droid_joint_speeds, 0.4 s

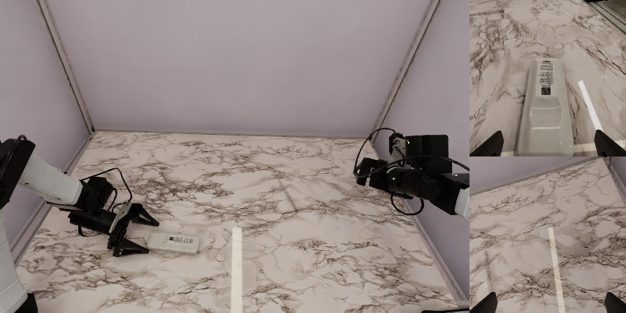R joints 6 69 46 -17 1 18, 358 -369 173, 77 5 -64, -12 -97 -22, 94. L joints -7 110 44 -22 67 87, 251 216 27, -9 -92 -38, -100 9 2, 80. Camera -148 15 663, 76 -2 -65, 0 -100 4

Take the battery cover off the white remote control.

[0.00, 0.00, 0.00, 0.00, 0.00, 0.00, 0.00, -0.07, 0.04, -0.07, 0.29, -0.01, -0.19, 0.15]
